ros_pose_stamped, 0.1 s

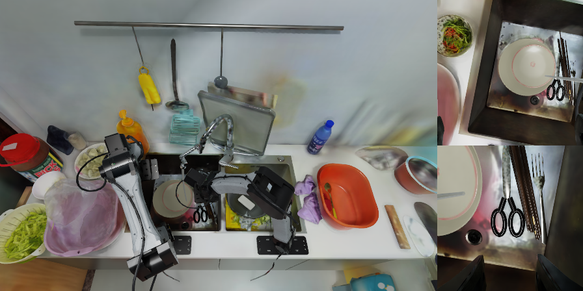R 199 86 199, 18 14 -97, 12 -99 -12, 40. L 190 305 449, 39 8 -92, 21 -98 0, 98. Camera -185 41 1178, 56 -2 -83, 0 -100 2
right_pose: {position: {x: 0.1994, y: 0.0856, z: 0.1989}, orientation: {x: -0.992, y: -0.053, z: -0.092, w: 0.067}}
right_gripper: {position: 0.0398}
left_pose: {position: {x: 0.1897, y: 0.3047, z: 0.4485}, orientation: {x: -0.973, y: -0.102, z: -0.204, w: 0.021}}
left_gripper: {position: 0.0979}

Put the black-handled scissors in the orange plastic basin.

right_pose: {position: {x: 0.2070, y: 0.1076, z: 0.1690}, orientation: {x: -0.990, y: -0.046, z: -0.115, w: 0.062}}
right_gripper: {position: 0.0396}
left_pose: {position: {x: 0.1898, y: 0.3049, z: 0.4485}, orientation: {x: -0.973, y: -0.102, z: -0.204, w: 0.021}}
left_gripper: {position: 0.0982}
